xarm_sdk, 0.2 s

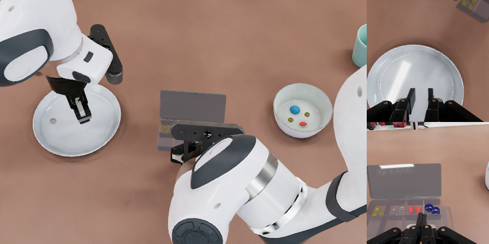R 446 -15 29, 79 -4 -62, -5 -100 0, 1. L 491 240 57, 0 1 -100, -90 -44 -1, 24. Camera -3 -6 854, 51 4 -86, 5 -100 -2
right.set_servo_cartesian([446.0, -15.2, 29.2, 179.9, -52.0, -2.9])
right.set_gripper_position(13)
left.set_servo_cartesian([490.8, 240.3, 57.0, -179.7, 0.7, -63.8])
left.set_gripper_position(228)

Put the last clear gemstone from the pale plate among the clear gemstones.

right.set_servo_cartesian([445.7, -15.3, 29.1, 180.0, -52.0, -2.8])
right.set_gripper_position(4)
left.set_servo_cartesian([494.5, 285.1, 52.6, -180.0, 0.0, -80.5])
left.set_gripper_position(223)
